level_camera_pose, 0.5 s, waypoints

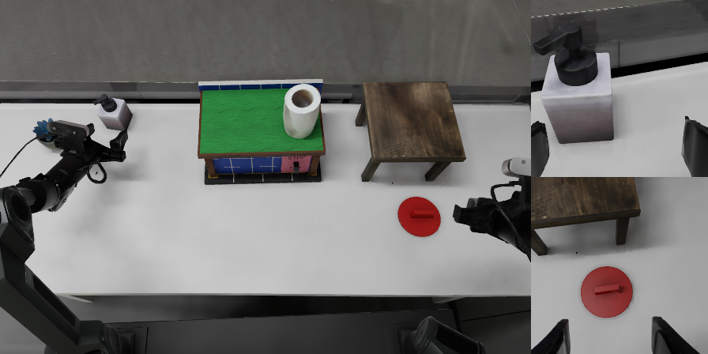R 358 567 206, 9 80 59, 99 0 -15, 44. L -378 763 468, 20 42 89, 97 3 -23, 80. Camera 849, 0 91 42, 100 0 0
R590642302509580559599500485044 L405691367520542589597503477080

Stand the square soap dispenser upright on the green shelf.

R590642302509580559599500485045 L400697373517534592598500482081
